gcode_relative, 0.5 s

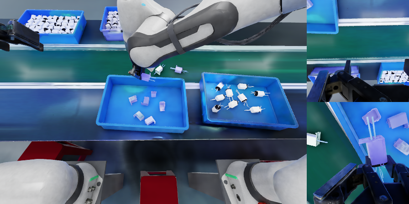R 451 96 138, 3 -2 -100, -87 50 -4, 30. L 344 399 387, 44 2 -90, -1 100 2, 88. Camera 35 52 655, 46 -2 -89, -1 -100 2

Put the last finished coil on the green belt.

T1 G91 G1 X99.4 Y6.4 Z-19.1 A0.1 B0.0 C-16.4 S0.5
T2 G91 G1 X0.0 Y0.0 Z0.0 A0.0 B0.0 C0.0 S87.8
